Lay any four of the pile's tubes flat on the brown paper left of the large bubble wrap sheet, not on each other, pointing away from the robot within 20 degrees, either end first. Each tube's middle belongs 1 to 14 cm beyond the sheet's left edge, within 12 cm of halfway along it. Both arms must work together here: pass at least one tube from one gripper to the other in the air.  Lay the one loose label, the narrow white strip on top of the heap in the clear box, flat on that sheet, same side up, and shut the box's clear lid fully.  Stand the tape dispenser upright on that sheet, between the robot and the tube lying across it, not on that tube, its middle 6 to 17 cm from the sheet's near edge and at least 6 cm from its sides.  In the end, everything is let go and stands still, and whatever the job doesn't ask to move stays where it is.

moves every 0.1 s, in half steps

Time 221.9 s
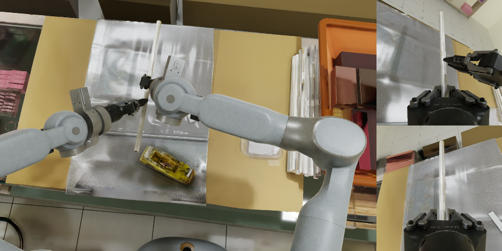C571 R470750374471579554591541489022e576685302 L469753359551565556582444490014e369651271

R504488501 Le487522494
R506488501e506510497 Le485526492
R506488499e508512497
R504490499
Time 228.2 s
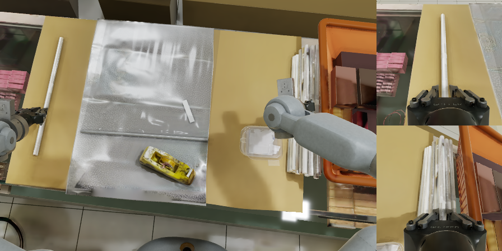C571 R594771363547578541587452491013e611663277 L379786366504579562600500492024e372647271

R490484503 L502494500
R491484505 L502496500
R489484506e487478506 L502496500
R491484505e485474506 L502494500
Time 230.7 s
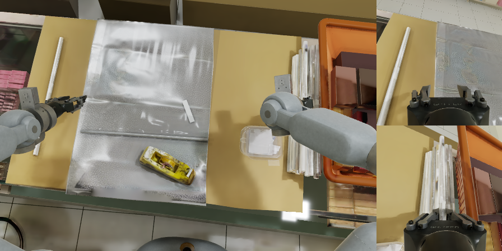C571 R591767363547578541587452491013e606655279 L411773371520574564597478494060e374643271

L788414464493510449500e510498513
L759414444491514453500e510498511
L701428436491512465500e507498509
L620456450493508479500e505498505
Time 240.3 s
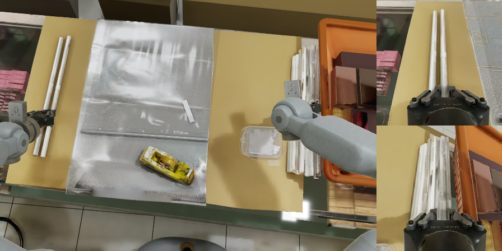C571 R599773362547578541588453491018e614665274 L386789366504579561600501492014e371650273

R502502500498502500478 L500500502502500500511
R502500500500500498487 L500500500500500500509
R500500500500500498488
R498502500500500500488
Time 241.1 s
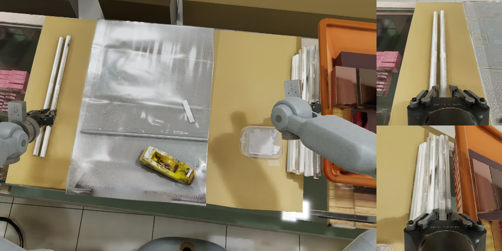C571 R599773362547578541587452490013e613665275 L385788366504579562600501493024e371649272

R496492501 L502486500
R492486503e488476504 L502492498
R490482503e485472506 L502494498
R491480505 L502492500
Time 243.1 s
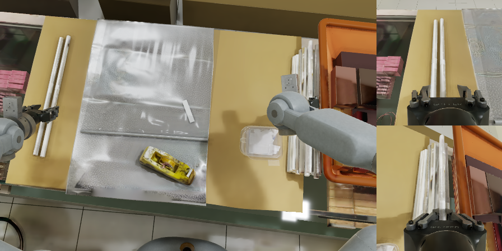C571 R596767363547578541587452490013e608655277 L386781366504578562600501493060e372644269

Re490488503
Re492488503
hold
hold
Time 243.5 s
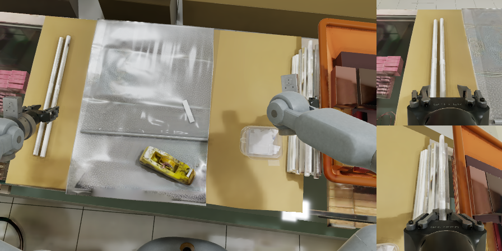C571 R596767363547578541587452490013e607654277 L386781366504579562600501493060e372644269

hold
L523494503501500494500e500500500
L587480512501500482500e503498504
L669458520503500465500e507498507
L735438514501504453500e510496513
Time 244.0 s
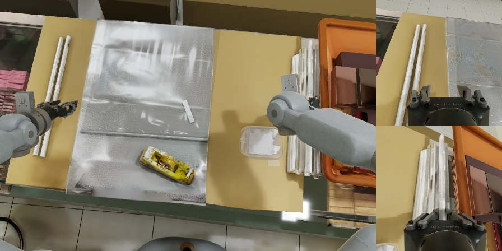C571 R596767363547578541587452490013e606654277 L403776369513577563599488494060e373643270

L764424492496506448500e510496515
L767412471494510448500e510496515
L738414453493512454500e510498513
L686430447491510463500e508498511
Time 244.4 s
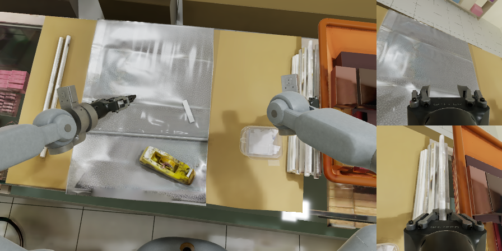C571 R596767363547578541587452490013e606654277 L458757363545568558586450491060e375642273

L615454459493508477500e505500507
L546482481499504492500e503500504
L509498495
hold
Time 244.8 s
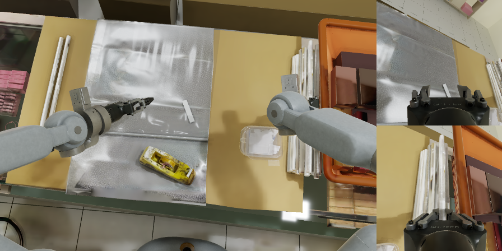C571 R596767363547578541587452490013e606654277 L469753359551565556582444490060e376642273

hold
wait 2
R481500509503498504490e497502505
R428500531508496511490e485510520
R353498558514494524490e468524541
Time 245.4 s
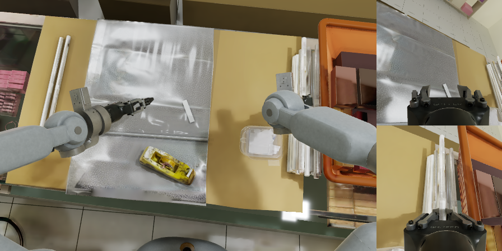C571 R586767367542579544590458490013e604655280 L469753359551565556583445490060e376642273

R282496572517492536490e452538558
R229490570517490548490e441550565
R194482551514492557490e431562569
R181470528511496563490e425572566
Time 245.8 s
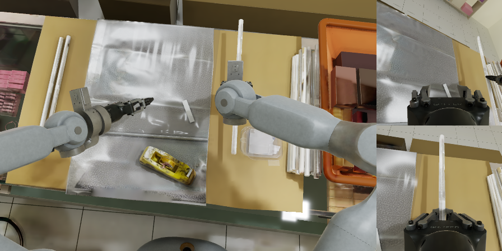C571 R531765379511583555599493491013e592665292 L469753359551565556583445490060e376642273

R189458503505498564490e422576558
R219450482499500563490e426574547
R266446475496502555490e434566536
R329452474494504543490e449554524
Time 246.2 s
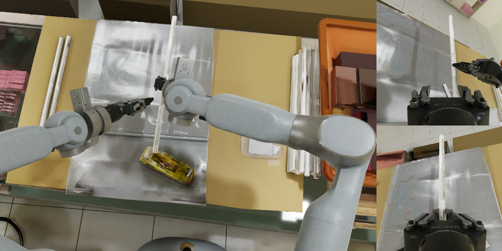C571 R478755376478580555594533490013e578678301 L469753359551565556583445490060e376642273

R398468482494502527490e469536513
R461488494497502510490e488516504
R494498503
hold
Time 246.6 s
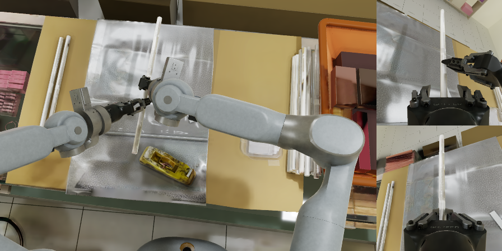C571 R469752374472579554591540488013e575682303 L469753359551565556583445490060e376642273

hold
hold
L500500500500500500460
L500500500500500500460
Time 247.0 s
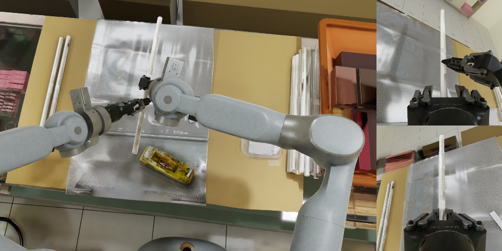C571 R469752374472579554591540488013e575682303 L469753359551565556583445490040e376642273

L500500500500500500460
L500500500500500500469
L500500500500500500481
L500500500500500500487
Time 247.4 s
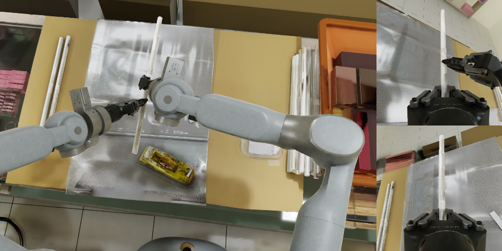C571 R469752374472579554591540488013e575682303 L468753359551565556583445490014e376643273

L500500500500500500487
L500500500500500500487
R500498500500498500514
R502498500500498500510
R504494499500500502508 Le479524493
R504490499e508522499 Le474532490
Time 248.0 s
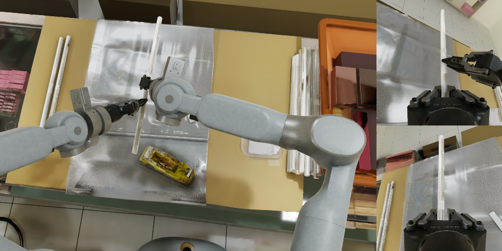C571 R469752374471579554591541489022e575682302 L468754360551566556583445489014e374644273

R502488500e506524499
R501494496
R502492498
R504492497 Le476534489
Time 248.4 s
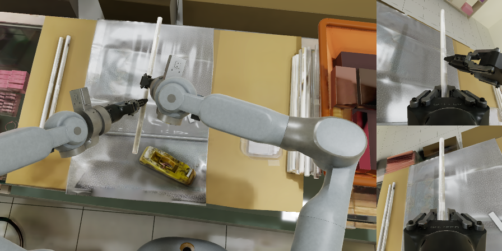C571 R470750375471579554590541488022e576685302 L468754359551565556583445490014e373645272

R504490497 Le472538488
R506488499
R504488499
R504490499e504510499
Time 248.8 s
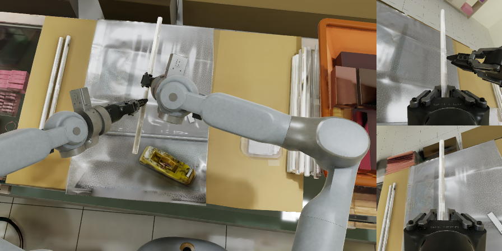C571 R471748375471579554590541488022e577684302 L469753359551565556583445490014e370649271

R502494498e502512500 Le485522494
Le487522494
hold
hold
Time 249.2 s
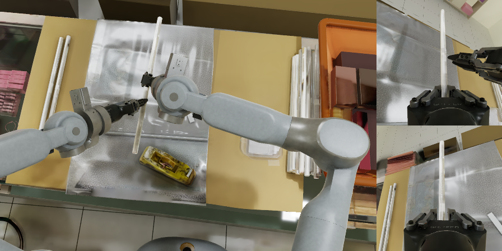C571 R471748374471579554590541488022e578685302 L468753359551565556583445490014e369651271

L481512507501500504490e498502498
L432540520502496516490e500498500
L364576536504492530490e504492499
L308596540506490544490e506486499
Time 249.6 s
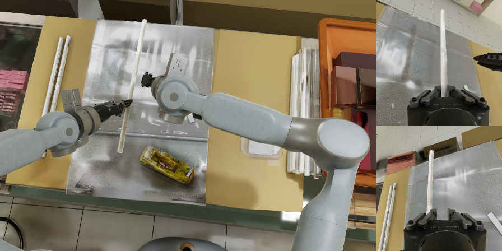C571 R471748374471579554590541489022e578685302 L456762362543569558588454490014e370650271

L266600534506490552490e508484499
L254588518506492552490e508484499
L266568504503496550490e508484499
L305546492500498542490e506488499
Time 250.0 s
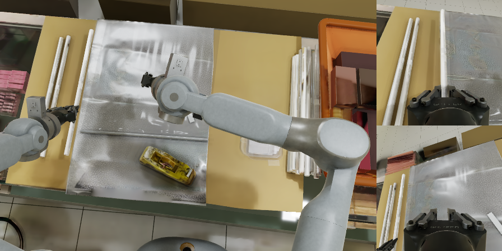C571 R471748374471579554590541489022e578685302 L404781365511578561599493492014e371647271

L376522496500498526490e504492499
L449508499501498510490e500498500
L488500504
hold
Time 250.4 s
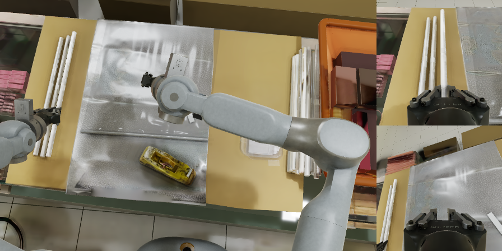C571 R471748374471579554590541489022e578685302 L393783365504578562600501493014e372646271

hold
hold
R531512506501500492500e510494497
R614542520502500471500e540484484
R727574532502500445500e578472466
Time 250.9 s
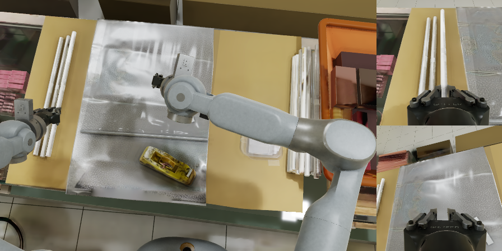C571 R480751375477581554594533490022e581684301 L392783365504578562600501493014e372646270

R823590524500502427500e605464446
R714554509497504454500e569476462
R734548486491504453500e572476453
R808548461484500434500e591470432
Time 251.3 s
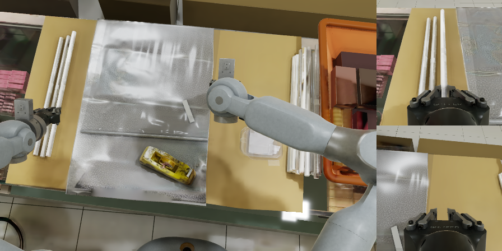C571 R529763378510584553599494491022e597679292 L392783365504578562600501493014e372646270

R742538469489508453500e569480446
R693524452487504464500e553484450
R697514439484500458500e554482444
R679516442485508466500e547488451
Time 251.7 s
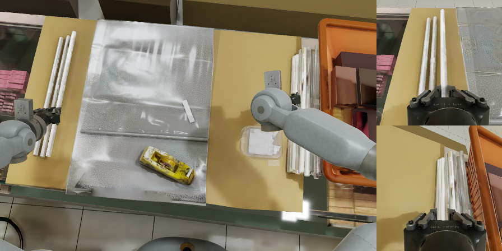C571 R585770367544579542589455490022e612675279 L392783365504578562600501493014e372646270

R565508472494502489500e517494479
R510498497
hold
hold
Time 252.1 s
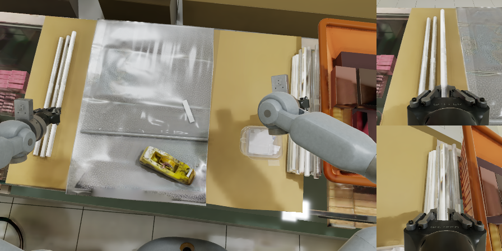C571 R590771365547578541588453491022e614674277 L392783365504578562600501493014e372646270

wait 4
R504506497
R507514495
R511520492e491480505 L500508500
R509522491e487472508 L500518500
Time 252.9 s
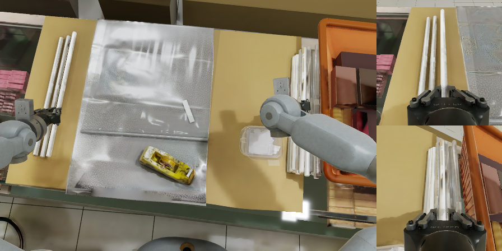C571 R591774364546579541588453490022e614673277 L393784365504579562600501493014e372647271

R508510497 L500522500
R504508499 L500522500
R504510499 L500518502
R506512497e489484508 L500514502
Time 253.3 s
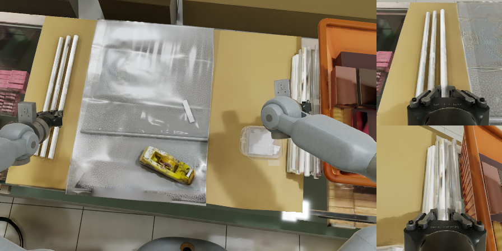C571 R592776363546578541588453490022e613671277 L393788365504579562600501493014e371650273

R506512497e485480510 L500506502
R504504501 L500504500
R502504500498500498478 L500502502500500500514
R502502500498500498478 L500500502500500500511
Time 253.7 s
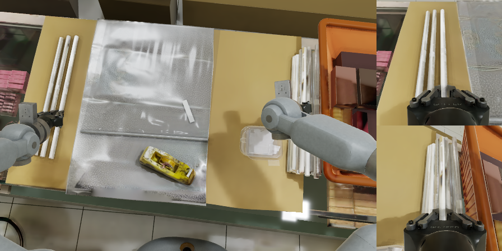C571 R593776363547578541588453490013e611669278 L393789365504579562600501493015e371650273

R500502500500500500487 L500498502500500500509
R500502498500500500488
R500502498500500500488
hold
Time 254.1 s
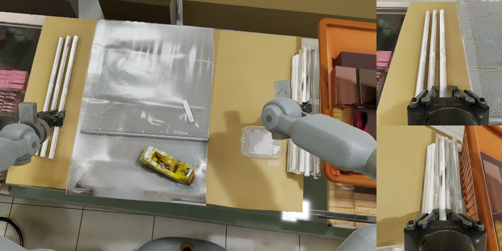C571 R593776363547578541588453490013e611669278 L393789365504579562600501493024e371650273

hold
R498496500 L500490500
R494492501 L500482500
R494492501 L502486500
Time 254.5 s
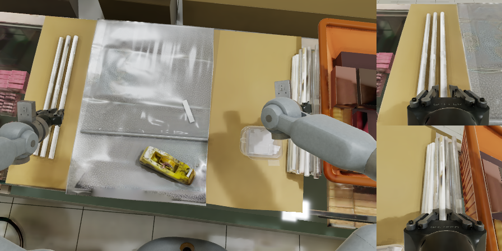C571 R593776363547578540587453490013e611668278 L392787366504578562600501493024e371649273

R492488503e489478506 L502494498
R491482505e487474506 L501496496
R491478507 L502494498
R491482505 L502494498
